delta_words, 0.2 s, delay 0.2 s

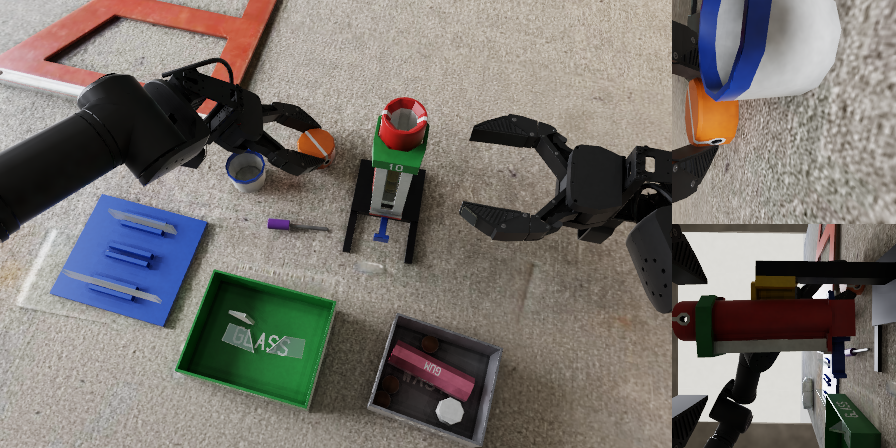R 146 531 312, -97 6 22, -22 2 -98, 98. L -35 736 474, 78 62 9, -11 0 99, 62. Camera 761, 0 91 41, 100 0 0

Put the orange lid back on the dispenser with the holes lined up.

R up 7 away 17 tipaway 1 ccw 1 tipleft 4 close 1 L right 0 tipaway 0 close 14
